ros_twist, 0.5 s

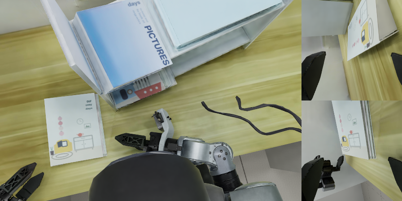R 147 55 69, 32 88 -35, -19 -30 -93, 81. L 118 279 84, 62 -69 -38, -30 24 -92, 81. Camera 119 0 712, 18 -4 -98, -19 -98 0

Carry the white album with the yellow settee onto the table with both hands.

right_twist: {linear: {x: 0.000, y: 0.000, z: 0.000}, angular: {x: 0.00, y: 0.00, z: -0.01}}
right_gripper: {position: 0.082}
left_twist: {linear: {x: -0.001, y: 0.002, z: 0.001}, angular: {x: 0.01, y: -0.01, z: 0.01}}
left_gripper: {position: 0.081}
